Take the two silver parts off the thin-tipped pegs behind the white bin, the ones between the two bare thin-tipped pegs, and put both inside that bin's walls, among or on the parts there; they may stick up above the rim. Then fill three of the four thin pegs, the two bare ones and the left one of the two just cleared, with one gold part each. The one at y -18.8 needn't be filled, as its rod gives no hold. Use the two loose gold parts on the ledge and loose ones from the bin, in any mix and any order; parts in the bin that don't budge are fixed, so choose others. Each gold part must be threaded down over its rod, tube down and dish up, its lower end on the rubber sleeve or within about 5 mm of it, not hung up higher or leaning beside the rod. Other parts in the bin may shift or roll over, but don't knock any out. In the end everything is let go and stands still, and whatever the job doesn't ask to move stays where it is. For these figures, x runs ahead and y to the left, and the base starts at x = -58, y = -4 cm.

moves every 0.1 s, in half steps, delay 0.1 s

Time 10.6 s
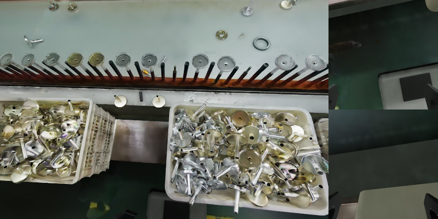C573 R591679174503594534403496522089e609557117 L459668191513588545596500473089e422606099

hold
hold
R500490500 L499494506
R498482502 L497490514502500502500
R493458509500498500500 L489480533
R493442513 L485472552502502500500
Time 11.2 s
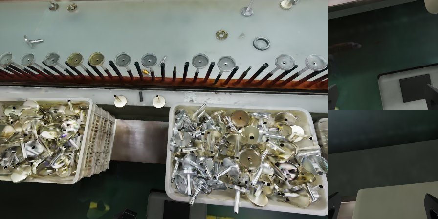C573 R590677174503594534402496520089e609554118 L459667192513588545596500473089e422606101

R494428519502498498500 L482464566e522522540
R498424520 L482462568e526524544
R497432514500498498500 L485464562502500498500
R497430516 L484464564
R493428515500498500500 L484464564502502500500
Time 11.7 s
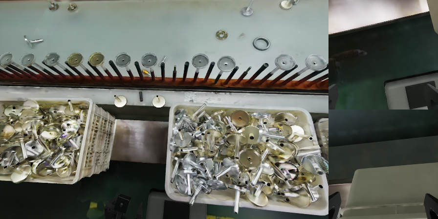C573 R588661177503594534402497517089e608538122 L454660207513588547596501472089e424610111

R491426515 L484462566e507506556
R492412519500496500500e481426488 L489448573502506498500e504500566
R486398519500496500500e474420478 L491438581504506498500
R483382534502494498500 L500422586506510499500
R483380536 L513418577506514497500
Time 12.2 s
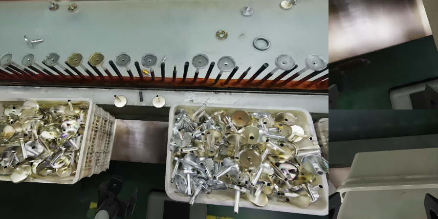C573 R585641180504594533401499514089e603521121 L451649224515587548595501468089e423609127

R486388527502496500500 L530414566504520496500
R485388531504494500500 L533412557504522498500
R479394540504494502490 L537408551504522500500
R477398556506496501490 L538404547504520500500
R478412564508496499495 L543404536502520498500e482434572
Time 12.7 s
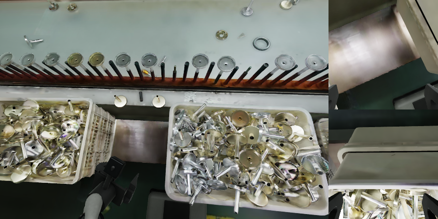C573 R582614188504594534400501509082e598509112 L458628239525584548588501453089e419599146

R476422570508494501500e518526496 L547402530502520498500e484430568
R477432580508494501500e529546511 L543402526504518502500
R474432593512494503500 L542402520504516502500
R466448587511494505500 L541426510502514498500
R471466575508496503500 L537444507502512496500e499458532
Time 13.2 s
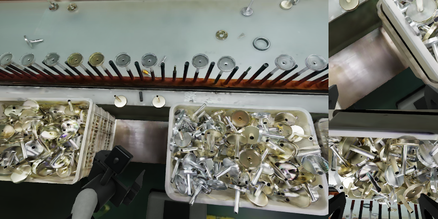C573 R577597206504591541400502504079e602516115 L469605246532582547580502440089e417586161

R473478561506496503500 L526462502498510498500e494460523
R469488559505496506500 L512474505
R472496567504498504500 L505480506
R468500565505496506500 L508486499500502500500e493476507
R463506562505494506500e497560556 L508492497e486474501
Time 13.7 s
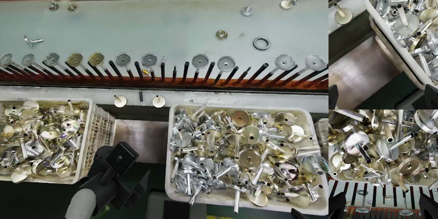C573 R573593223503589546400502501079e606531126 L474597247536582544577500436089e417580166

R468510567506496503500e489556559 L498496502
R470508569506496501500 L494498505
R464510568506496503500
R467512561504496502500 Le486476499
R471512553504496502500 Le484470497
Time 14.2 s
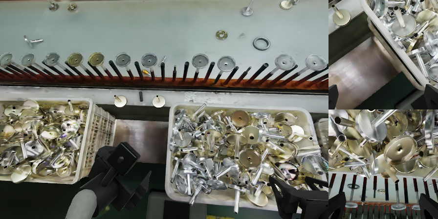C573 R566596239500587550400501498079e604545140 L475597247537582544576500435089e416577166

R477506538 L494496501
R483504530 L496496502
R486502527502498502500
R486504525 Le484466497
R486504519 Le480460498
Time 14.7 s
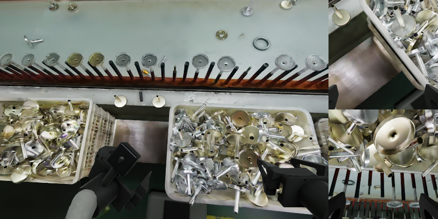C573 R563598248499585552400501497079e600552148 L475597247537582544576500435089e414573166

R489502515 L496498500
R491500513502498502500 L496496502
R491502513
R489504513 Le486464497
R489504513 Le484460497
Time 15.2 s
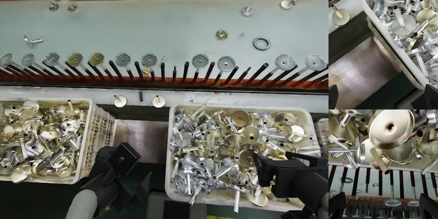C573 R561599252499585553400502496079e598554151 L475597247537582544576500435089e412570166

R491500509 L496496500
R492496503 L498496502
R496496500
hold
R496498500
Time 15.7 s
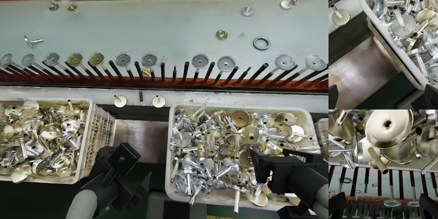C573 R560599253499585553400501496079e596555153 L475597247537582544576500435089e410566165

hold
hold
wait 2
B505501501
B510502501
B515502501
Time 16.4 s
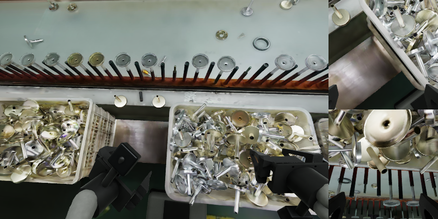C573 R560599253498585553400500496079e596555154 L475597247537582544576500435089e410565166

B518503501
B519504501
B519504501
B519505501
B519505501
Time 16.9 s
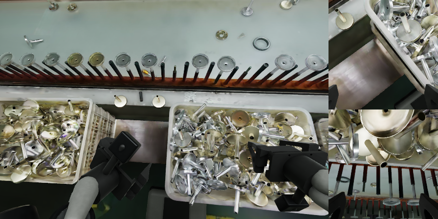C573 R560599259498585553400500496079e596555159 L474597252537582544576500436089e410565171

B519505502
B519504501
B519504501
B518504501
B518504501
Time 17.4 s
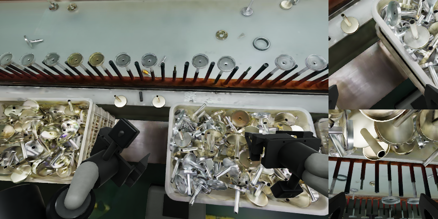C573 R559599265498585553400500496079e595555165 L473597258537582544577500436089e409565177

B518505501
B519505501
B519505501
B519505502
B519504502
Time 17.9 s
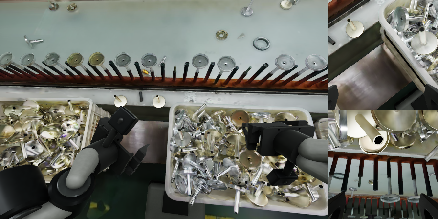C573 R558599271498585553400500495079e595555172 L472597264536582544577500436089e408565183

B519504501
B519504501
B519504501
B519505501
B519505501
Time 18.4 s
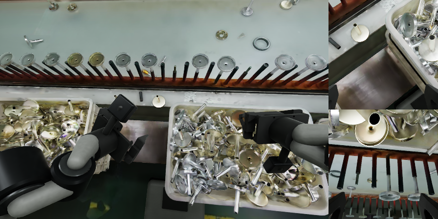C573 R557599278498585553400500495079e594555178 L471597270536582544577500436089e407565188

B519505501
B519505501
B518504501
B518504501
B518504501
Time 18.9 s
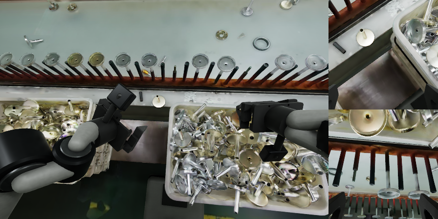C573 R556599284497585553400500495079e593555185 L470597276536582544577500436089e407565194

B519504502
B519505502
B519505501
B519505501
B519505501
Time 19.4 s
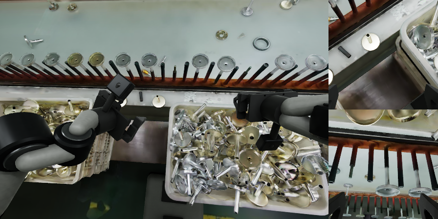C573 R554599290497585553400500494079e593555191 L469597282536582545577500437089e406565200

B519504501
B519504501
B519504501
B519504501
B519505501
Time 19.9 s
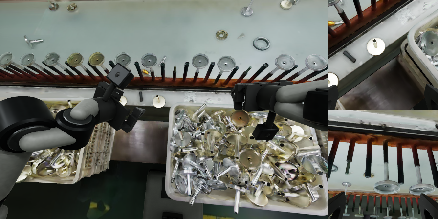C573 R553599297497585553400500494079e592555197 L468597289536582545578500437089e405565206

B519505501
B519505501
B518505501
B518504502
B518504502
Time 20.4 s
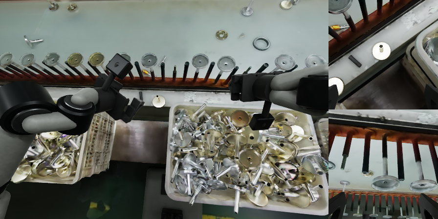C573 R552599303497585553400500494079e591555204 L467597295536582545578500437089e404565212

B519504501
B519504501
B519505501
B519505501
B519505501
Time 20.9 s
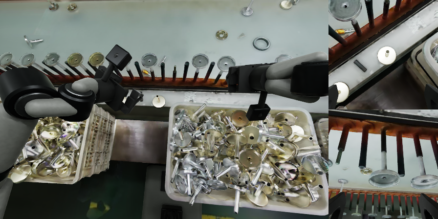C573 R551599309497585553400500493079e590555210 L466597301536582545578500437089e403565218

B519505501
B519504501
B519504501
B519504501
B519504501
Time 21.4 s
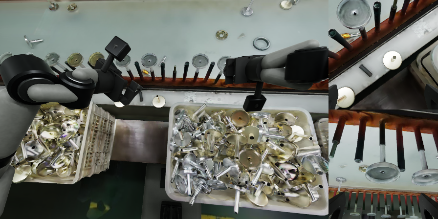C573 R550599316497585553400500493079e589555217 L465597307536582545578500438089e403565224

B519505501
B519505502
B519505502
B519505501
B514504501
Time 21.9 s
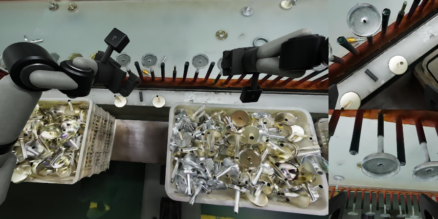C573 R549599322496585553400500493079e588555223 L464597313535582545578500438089e402565229

B509503500
hold
hold
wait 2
R500508504
R501516510
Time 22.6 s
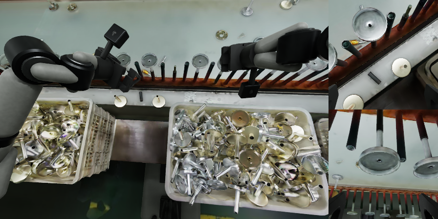C573 R548599325496585553400500493079e588556226 L463597315535582545578500438089e401565232

R501534524502498500500
R502550532
R502562528
R498554526
R497538518
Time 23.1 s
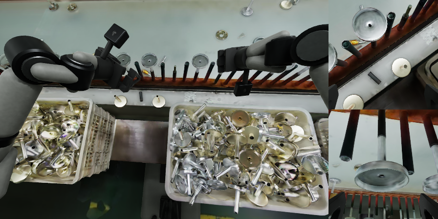C573 R549610331496585553400501492079e584562230 L463597315535582545578500438089e401565232

R497532510
R498518504
R500512502
R500506500500498500465
R500502500500498498465
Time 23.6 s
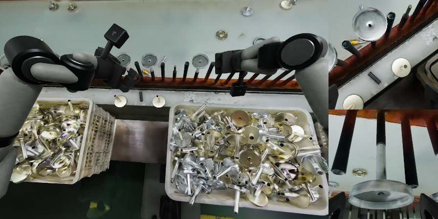C573 R549615333496585553400500491073e582565231 L463597315535582545578500438089e401565232

R500502500500500498478
R500504500500500498482
R500504500500500498482
R500502500500500500482
R500494500
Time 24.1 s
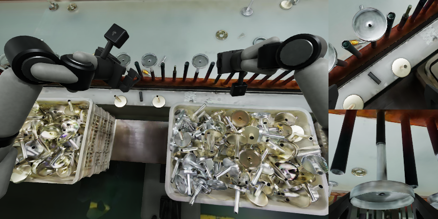C573 R549615333495584554400500491063e581565231 L463597315535582545578500438089e401565232

R500486502
R498464504
R498444506
R500428498
R510422491500502500490
R520444463496502498490
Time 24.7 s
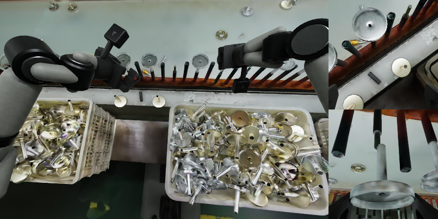C573 R548608332495585552400500491063e582561231 L463597315535582545578500438089e401565232

R527458444496502498490
R525472446496502498490
R531486444494504498490
R528488436494504498490
R526488426492502498490
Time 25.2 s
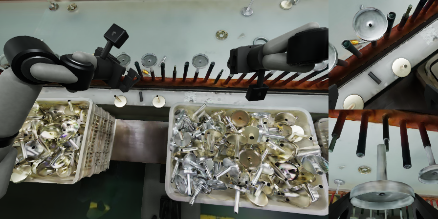C573 R552599320496587548400500492063e590552223 L463597315535582545578500438089e401565232

R521494455494502498490
R524494457494504498490
R519492441494502500490
R526488426492502498490
R519490455
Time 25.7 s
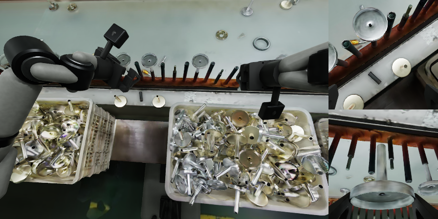C573 R557598305498590543400501493063e596544212 L463597315535582545578500438089e401565232

R517494455494502500490
R513494441492502502490
R520494425490502501490
R526494426492502500490
R526498424492502500490
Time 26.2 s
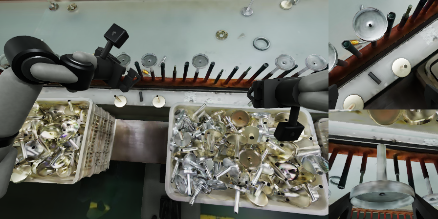C573 R562597291499592538400501494063e598532201 L463597315535582545578500438089e401565232

R526500424490502501490
R526500426490502499490
R526498426492504498490
R526496428494502498490
R528496430494502498490
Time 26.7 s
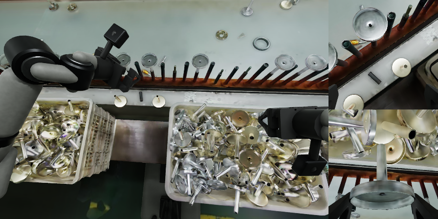C573 R568599272498596529400499496063e595517188 L463597315535582545578500438089e401565232

R528502432494502498490
R521502445494502498490
R512520467e495498480
R507534482e506516494
R500528496
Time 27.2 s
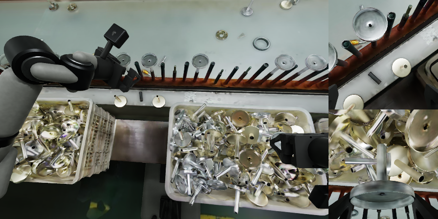C573 R573603258500597523400500499063e590509180 L463597316535582545578500438089e401565232

R500518508
R498520508
R498526502
R498524498
R502516502
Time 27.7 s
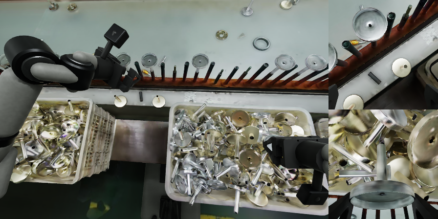C573 R573610258500597525400500498063e592512181 L463597316535582545578500438089e401565232

R500510502
R500510502
R500512502e506516502
R500514502e506518502
R501502512
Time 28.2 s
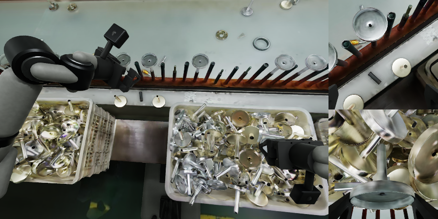C573 R573615257498597524400499499063e593515182 L463597315535582545578500438089e401565232

R503494512
R504496504
R506496502
R504496502
R504496502
R504498502
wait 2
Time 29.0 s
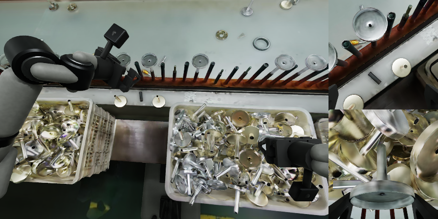C573 R573615258499597525400500498063e593516182 L463597315535582545578500438089e401565232

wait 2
R500504500
R500510500
R500510500
R498512500
R498514500
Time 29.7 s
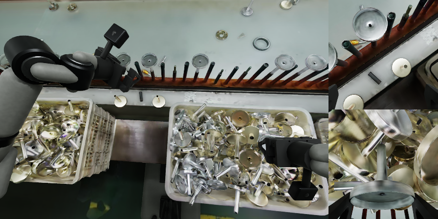C573 R574616258500597525400500498063e594516183 L463597315535582545578500438089e401565232

R498512500
R496514498
R498514500
R498512498
R498512500
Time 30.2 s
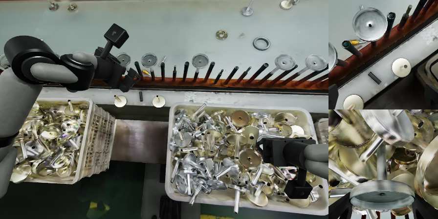C573 R573619258500597526400500498063e594518184 L463597316535582545578500438089e401565232

R500500500
hold
R500500498
R500498498
R498496496
R498496496
R496496496
R496498496
R494498496
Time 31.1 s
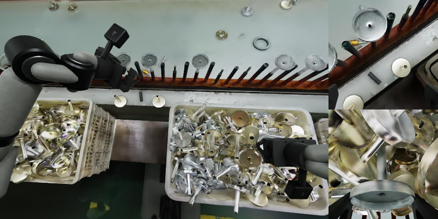C573 R574619258500597525400501498063e594517184 L464597316535582545578500438089e401565232

R496498498
R496498498
R496498498
R496498500500500500514
R496498500500500500511
R496498500500500500509
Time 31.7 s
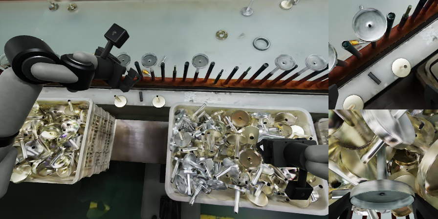C573 R574619258500597525400501498068e594517183 L464597316535582545578500438089e401565232

hold
hold
hold
R500484500 L510508497500502500460
R500468500 L520518493500504500460
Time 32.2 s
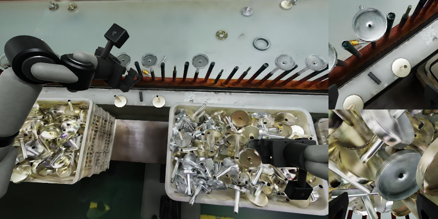C573 R573618258500597525400501498073e594517183 L464597315535582545578500438082e401566232

R495452510502498500507 L539534484500506500463
R491446523504498500507 L555542479502508498483
R488450527 L555546477500506498500e514522503
R476468539506496500500 L547548481500506498500e514520501
R463480554508494500500 L543548485
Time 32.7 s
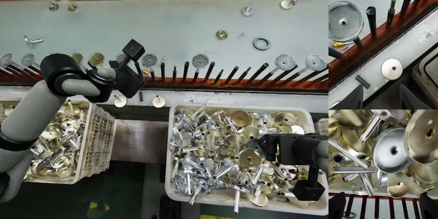C573 R571609261500596527400500498079e593515182 L472606311537582543575501434037e404570232

R457486561508494502500 L543548487500506498500
R462490562506496502500 L535562486498506498500
R462492564508496500500 L520562499
R456492567508496502500 L514566503e519542491
R470494542504496502500 L514542499e518538493
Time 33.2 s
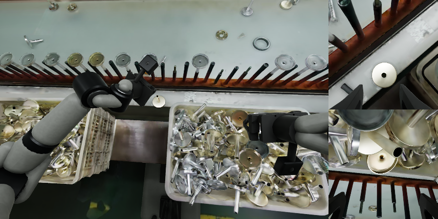C573 R561606275498595533400500494079e596522192 L479620310538582544573503432037e407576232

R475494544506498500500e496512536 L512544497
R469496550506498500500e493516545 L502550506
R456486571510494499500 L502562508
R467486550508496502500 L510540499e514526493
R471492546506498502500 L508526498e514526493
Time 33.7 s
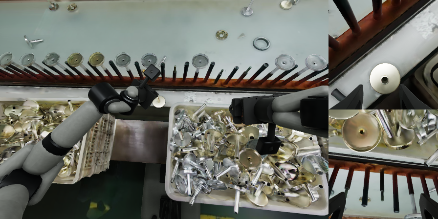C573 R552605287496593537400500490079e595528202 L479632312538582543573502432037e409582231

R469494554506498502500 L506518502
R456490569510496501500 L506522502
R466494542506496502500 L504514502
R470496542504496500500 L508508496
R471494556506498500500 L508500498
